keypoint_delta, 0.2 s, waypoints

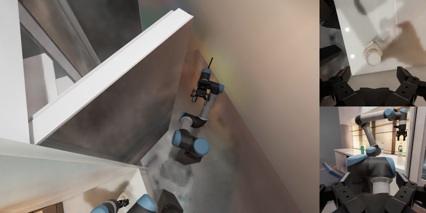R 294 1053 469, -31 0 -95, -95 1 31, 83. L -236 987 -169, 0 100 0, -97 0 -23, 85. Camera 1546, 0 92 38, 100 0 0

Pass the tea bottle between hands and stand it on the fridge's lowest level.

R500500500504500499496500502 L501518499495500500504500502
